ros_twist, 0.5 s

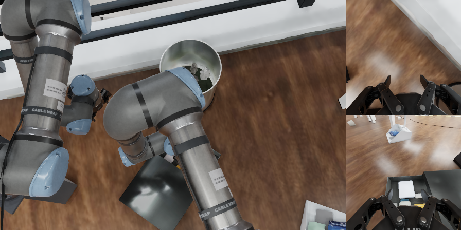R 383 -156 88, -8 -64 -76, -99 16 -3, 87. L 350 290 127, 0 -1 -100, 100 -9 0, 88. Camera 121 -185 1597, 24 13 -96, 49 -87 0

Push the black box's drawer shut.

right_twist: {linear: {x: 0.071, y: 0.045, z: -0.022}, angular: {x: 0.29, y: -0.34, z: -1.11}}
right_gripper: {position: 0.087}
left_twist: {linear: {x: 0.000, y: 0.000, z: 0.000}, angular: {x: 0.00, y: 0.00, z: 0.00}}
left_gripper: {position: 0.087}
